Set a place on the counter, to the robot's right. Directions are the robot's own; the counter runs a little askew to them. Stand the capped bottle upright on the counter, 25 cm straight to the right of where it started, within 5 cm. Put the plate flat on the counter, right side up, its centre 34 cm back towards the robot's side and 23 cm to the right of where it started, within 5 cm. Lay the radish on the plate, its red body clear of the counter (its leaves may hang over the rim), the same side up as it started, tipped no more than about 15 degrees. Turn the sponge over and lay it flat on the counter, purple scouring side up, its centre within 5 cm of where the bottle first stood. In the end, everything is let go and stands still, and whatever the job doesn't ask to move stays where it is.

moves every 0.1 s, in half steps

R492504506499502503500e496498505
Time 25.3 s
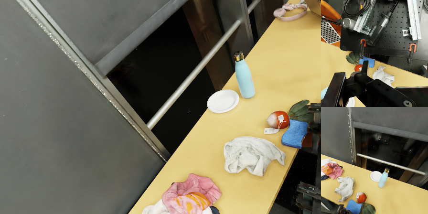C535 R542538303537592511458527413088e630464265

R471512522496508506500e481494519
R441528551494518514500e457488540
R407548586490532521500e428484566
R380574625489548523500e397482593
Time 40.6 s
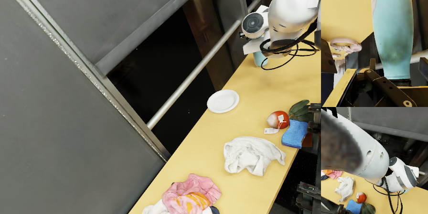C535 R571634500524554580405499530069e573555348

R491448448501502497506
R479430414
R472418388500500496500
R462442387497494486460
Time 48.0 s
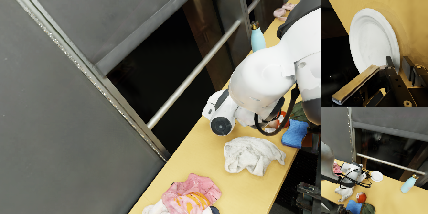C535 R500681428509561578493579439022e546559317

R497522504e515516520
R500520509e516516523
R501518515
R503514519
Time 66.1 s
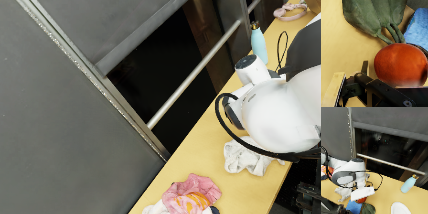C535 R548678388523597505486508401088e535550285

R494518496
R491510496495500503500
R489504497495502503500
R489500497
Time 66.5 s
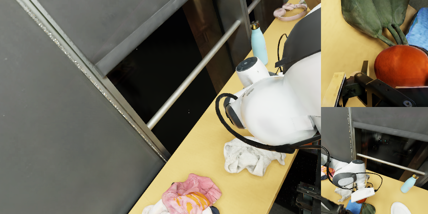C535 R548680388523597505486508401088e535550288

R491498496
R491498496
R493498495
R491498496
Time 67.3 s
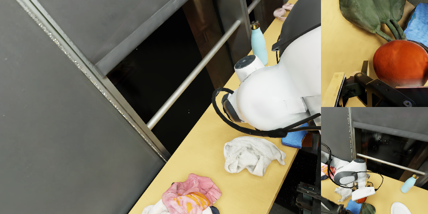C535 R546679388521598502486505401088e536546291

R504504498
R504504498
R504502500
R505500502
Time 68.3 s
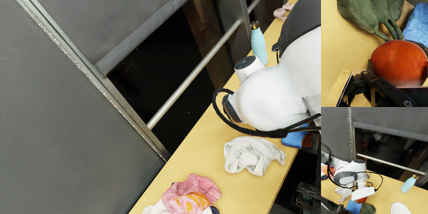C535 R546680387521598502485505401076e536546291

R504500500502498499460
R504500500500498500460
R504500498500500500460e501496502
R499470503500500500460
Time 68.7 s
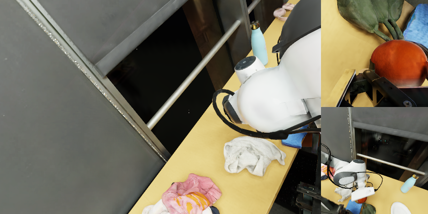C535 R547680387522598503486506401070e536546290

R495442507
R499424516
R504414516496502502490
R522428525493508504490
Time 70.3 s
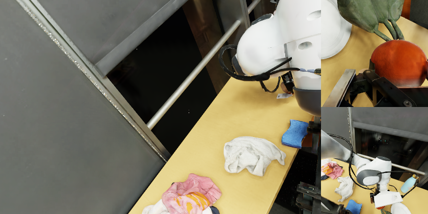C535 R573664414524597502472509404070e541542310

R537502573492506506490
R525504557492504506490
R527504562494504505490
R530506568494504505490
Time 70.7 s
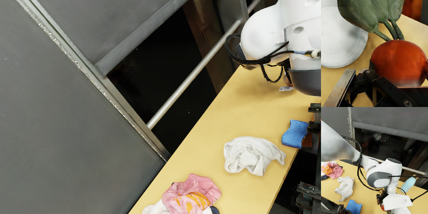C535 R580664422523597501468509406070e545543319

R536506578495504503490e554512584
R527506562495504503490e548506572
R528506569493506504490
R526508572494508505490
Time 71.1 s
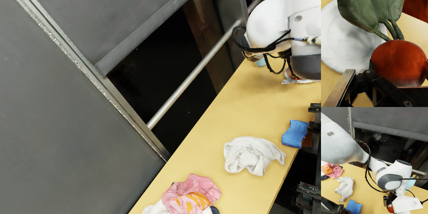C535 R587664431523597501467509406070e551545328

R530510581494510505490
R521510563496508505490
R527514567495510503490
R530516572494510501490e579524574
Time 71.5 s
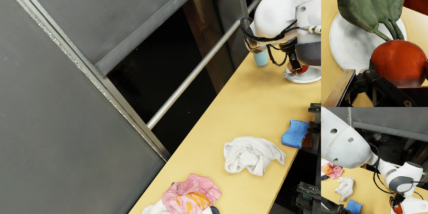C535 R592664440522598500463508408070e558547336

R530516572494510501490e585524573
R525534566495508503490
R517552554496508505490
R505566536496506505490
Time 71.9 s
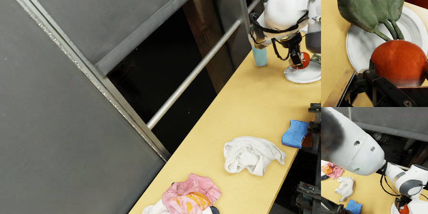C535 R598668449522597499460508409070e567551344

R497574520495504503490
R489566510e553536529
R488552506e547522525
R488530511
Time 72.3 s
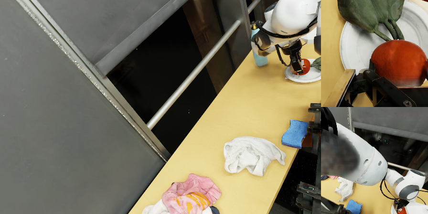C535 R598677449523597497459507409070e572557347

R489512514
R489504514501502506518
R490502512500502504518
R491504509500502504518
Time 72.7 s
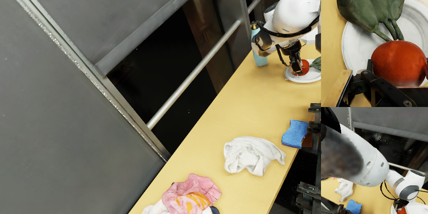C535 R598678450523597497459507409080e574557348

R490504507498502505512
R488476508500502504500
R488448506503500501500
R481422503
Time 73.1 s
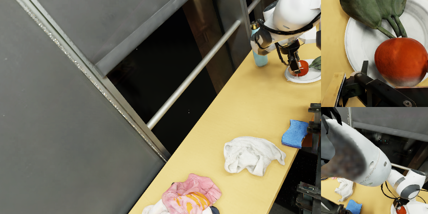C535 R596676452522598498459507409088e574555348

R479406498504500498500e464414487
R478390489504500495500e449400475
R477380481507500496500
R480412470
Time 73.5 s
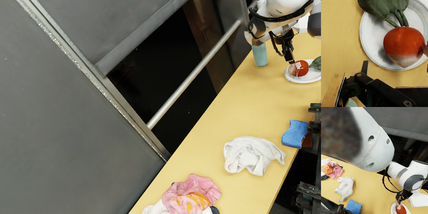C535 R593663457523597503461512409088e572547348

R490444463
R503474462
R513490469
R516494474
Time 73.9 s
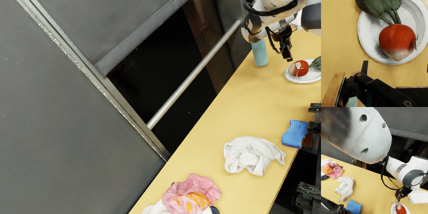C535 R591657455523597503460513409088e568541345

R511492478
R508490480
R505490484
R506490490
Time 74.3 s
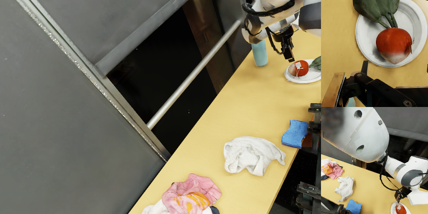C535 R591657452524597503460513409088e566540344

R504494495
R504498500
hold
R500504504
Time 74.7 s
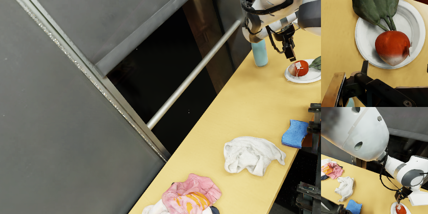C535 R592656451524597503460512409088e566539343

R497504504
R498504505
R498504505
R497504504
R498504505
R498504505
R498504505
R490506498500498500500e496506497
R468514481496494497500e482510487
R436528454494488496500e460514466
R400542419489480492500e434518442
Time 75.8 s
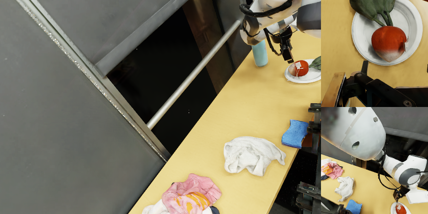C535 R587657449524597502464511408088e563540341

R374554378486474487500e410522411
R363560343484468481500e392524382
R364556318482462478500e388526355
R378548302483460475500e390526334
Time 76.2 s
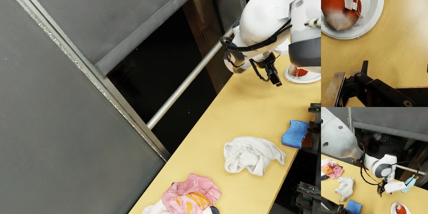C535 R563667428530595499481505402088e550543326

R398534296486458473500e400526313
R421520298492456471500e415526299
R443506305493456470500e434526289
R462492317498456470500e455526285
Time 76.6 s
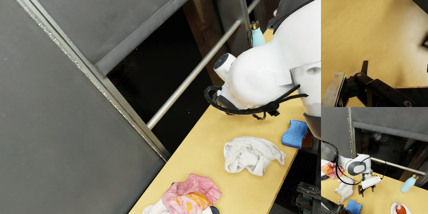C535 R546673396541591502505500400088e538547298

R479480336502458472500e477526289
R491472356504460473500e496526300
R501464378506464477500e513524316
R506460402508468480500e523522340
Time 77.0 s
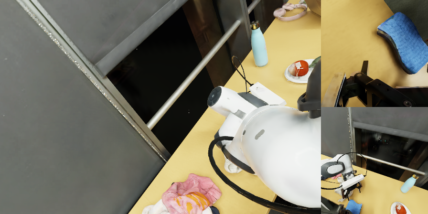C535 R540673372551585513527498404088e536550270

R510458427508474485500e528520366
R513460451508482489500e529516398
R513466473505488493500e522512433
R512472492503496496500e513508464
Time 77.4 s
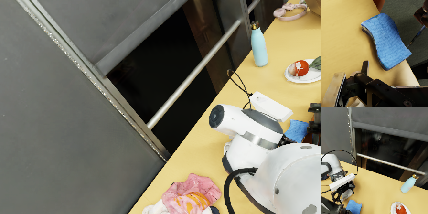C535 R541670362553582521538499407088e539552254

R509478504
R507482510
R505484509
R503486505
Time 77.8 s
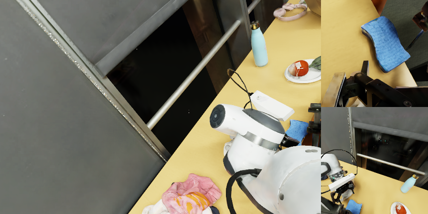C535 R542669362554582522538499408088e540552252

R502488504
R500490504
R501492502
hold
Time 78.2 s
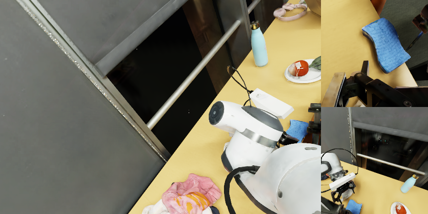C535 R542667363554582521537499407088e540552253

hold
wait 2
R507522501
R514544502
R522564504500498500500e490508534
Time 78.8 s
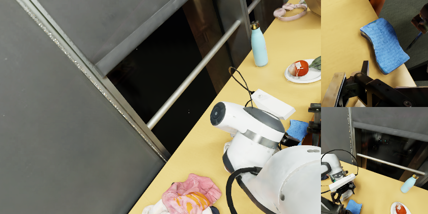C535 R543668362554582520537499407088e540553252

R525576510e485506546
R523576515
R520570521
R512556523
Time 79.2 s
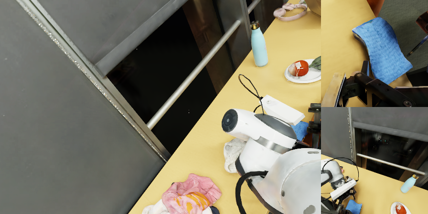C535 R549678362554581521538499407088e540556255

R506550521e482488565
R500542518e480478566
R496534513
R480524517498508510500
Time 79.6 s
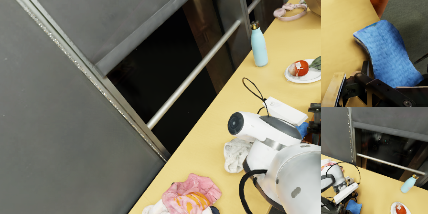C535 R553684366555580523539499408088e538558261

R467514524497512517500
R457510535494518523500e477442604
R452510543491522527500e478434619
R450508543490524530500
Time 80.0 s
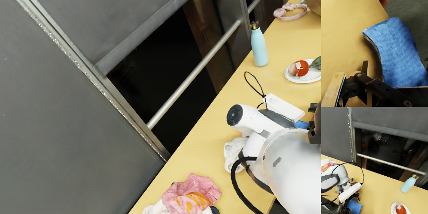C535 R551685371551584519534500406088e536555269

R451506541491522527500
R452504534492518524500
R458504519494512519500e496452576
R463506512495508516500e500458565
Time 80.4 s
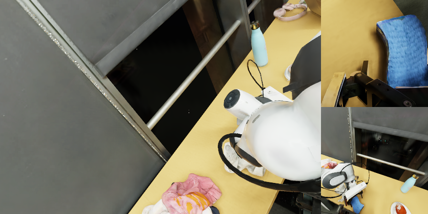C535 R548685376545588513526501403088e535551280

R466506508494506514500
R466504513496508513500
R468502516496508513500
R467502519496508513500
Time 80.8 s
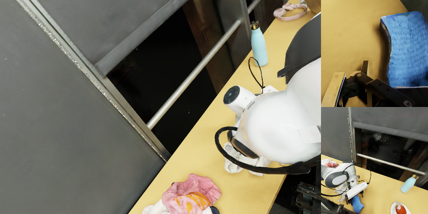C535 R546686378542590510523500403088e535549284

R469502518496508513500
R471504513496506513500
R474504507497504511500
R476502501496502509500
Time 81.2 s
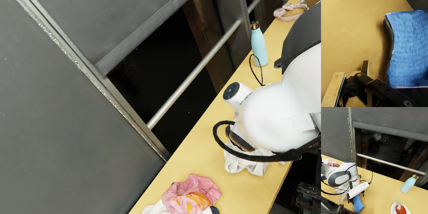C535 R545686380540591509520500402088e535549287

R476502501497502508500
R476502501497502508500
R478502500497502508500
R481500503497502508500
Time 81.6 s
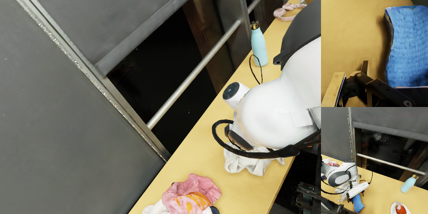C535 R544686380538592508520500402088e535548288

R488498504
R496496502
hold
R503502496
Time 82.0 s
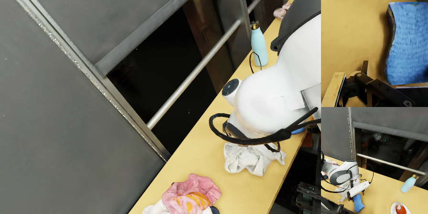C535 R542686381535593506518500402088e536545292

R504504495
R505504497
R506502499
R508500503
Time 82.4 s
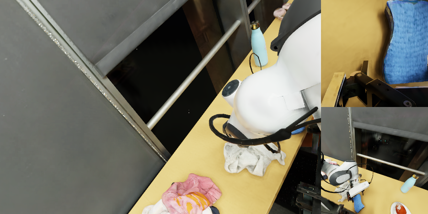C535 R541686380535593506519499402088e536545292

R506498504
R506498504
R506498504
R508494498504502494500
R508490494503504489500
R508486489504506487500
R508484485503510485500
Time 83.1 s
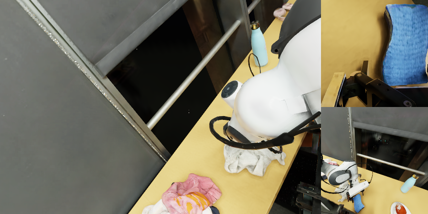C535 R542685379538592507519499402088e535545290

R507486487503510487460
R507490492502510490460
R506492495504508494460
R505496497502508495460e500498500
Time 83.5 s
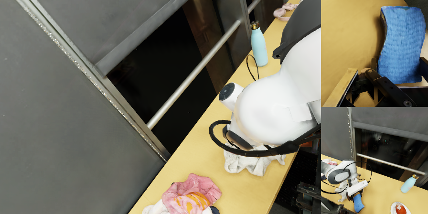C535 R543684378541591507518500402066e535546288

R505496497502506495460e501498502
R503496496501506497460
R500498496499506498460
R497498495500504500460
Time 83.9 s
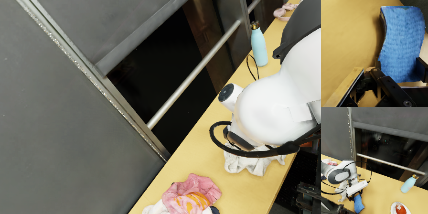C535 R544684378543590507516500401055e535545288

R494476496498502501460
R490456498497502504490
R477446503496500518490
R466442504493500530490
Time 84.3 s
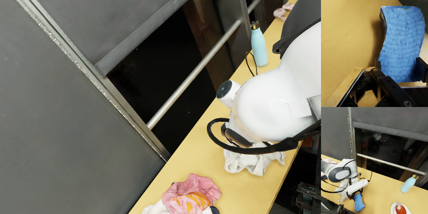C535 R542680380541591507515501401055e535543289

R457448504490498546490
R450454508488498556490
R447460511486496561490
R446460512485496564490
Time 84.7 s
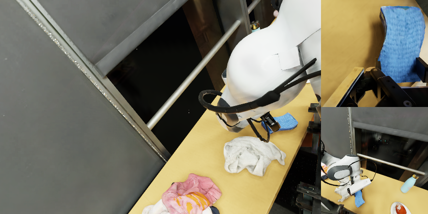C535 R536675381521598503515500401055e537532295

R442458514487496563490
R438454516490496564490
R438454516492496563490
R440456515493496562490
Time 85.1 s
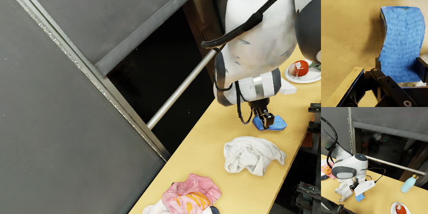C535 R529671384495600496515497401055e542522307

R443460516493496562490
R445462515493496560490
R445466515493496560490
R443468520495496561490
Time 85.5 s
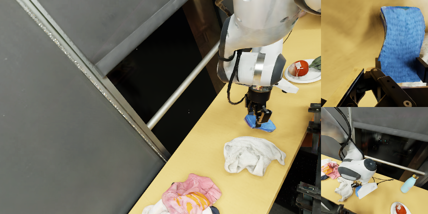C535 R521667385465593490517496401055e551516319

R439470527495496561490
R440474528497496560490
R440478533497498560490
R441484535498500562490
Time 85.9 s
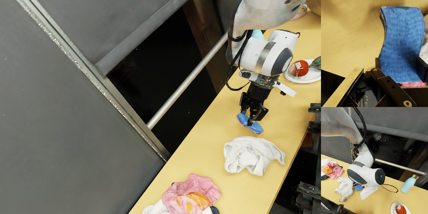C535 R513663387440578484519495402055e558516329

R444490535499500559490
R447500536499500559490e535566563
R449506537500500556490e530580559
R451512536501500551490
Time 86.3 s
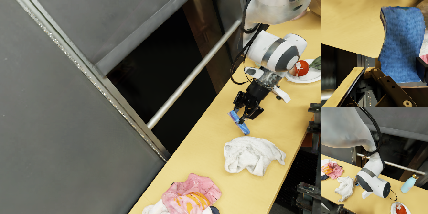C535 R505659390420557480521495402055e563521337

R460516532503502541490
R470526529504502529490
R479530524506502521490
R485532523508502516490
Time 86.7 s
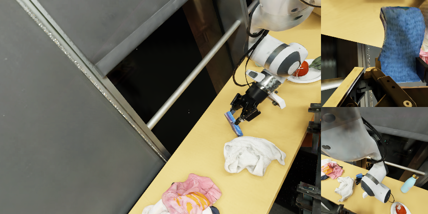C535 R501660391414546479522495402055e565529342

R486532521507504514490e497554508
R490532521508504512490e493550504
R496534518508504507490
R501534515509502504490
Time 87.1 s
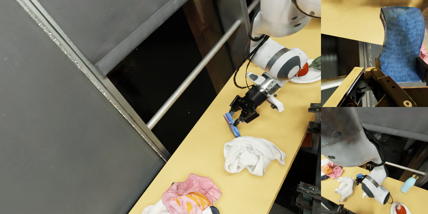C535 R500663392412542479521495402055e565533343

R500528513511502503490
R500522513510500502490
R500520513510502502490
R501518511508502503490
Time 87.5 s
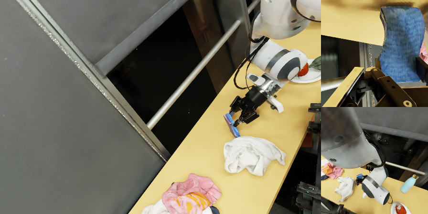C535 R500664393411542480521496402055e565535343

R501518511508502503534
R502516508507500501533
R502512504505500502533
R499506503503500501527e489510492
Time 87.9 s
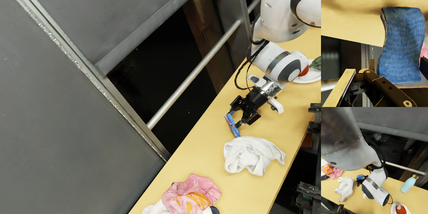C535 R500666393411542481520499402075e564536342

R501502502505500484517e471484474
R500502500508500467508
R499500498508500453500
R499494494508504444500
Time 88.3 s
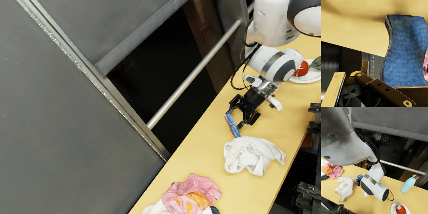C535 R500668395417554483522502402088e559536337

R503486489507504443500
R513482486507504440500
R522482486507506440500
R528484488507506440500
